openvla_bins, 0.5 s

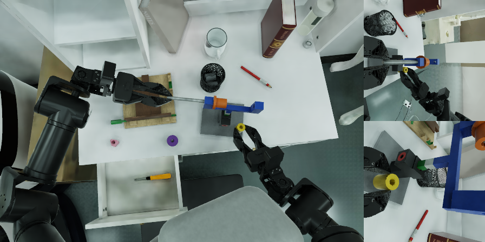R 212 29 945, -32 -71 63, 94 -32 11, 30. L -43 -72 805, 94 17 31, -11 97 -20, 10. Camera 1003, 0 -20 -98

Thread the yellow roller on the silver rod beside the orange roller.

129 129 109 105 79 170 0 128 128 128 128 128 128 0
